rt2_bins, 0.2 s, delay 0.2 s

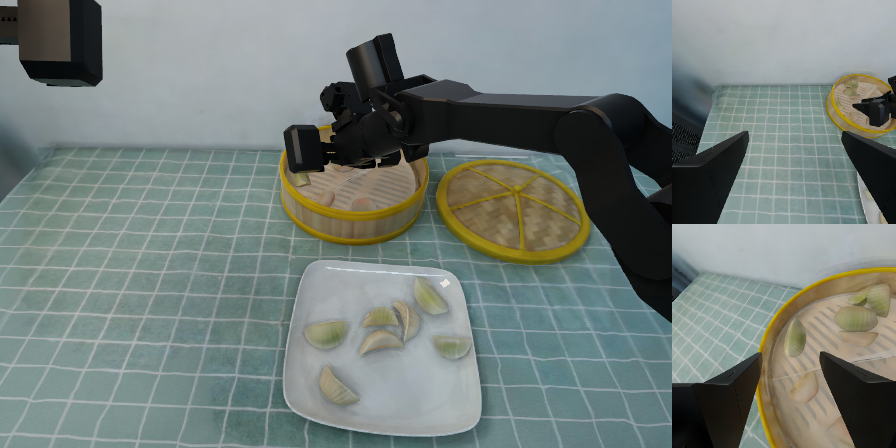R 537 53 109, 52 54 -66, 49 -82 -29, 53. L 353 295 336, 75 0 -66, -1 -100 -1, 86. Camera 8 39 495, 71 -2 -71, -1 -100 2

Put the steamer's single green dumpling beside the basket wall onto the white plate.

0 131 129 127 129 129 123 94 128 128 128 128 128 128 1
